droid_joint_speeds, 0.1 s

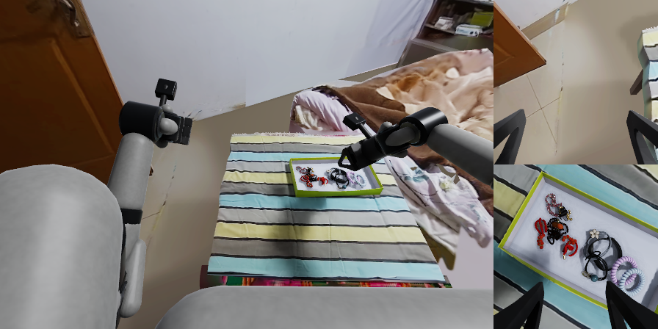R joints -29 50 -31 -97 44 52 -14, 574 -241 149, 43 27 -86, 51 -86 -1, 53. L joints -3 19 4 -127 9 75 0, 596 274 244, 75 12 -65, -2 -98 -21, 89. Torso joints 445. Base. Camera 66 59 659, 69 0 -72, 1 -100 1

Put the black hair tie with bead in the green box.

[-0.04, 0.28, 0.08, -0.32, 0.28, 0.09, 0.13, 0.40, 0.00, 0.00, 0.00, 0.00, 0.00, 0.00, 0.00, 0.01, 0.000, 0.000, 0.000, 0.00]
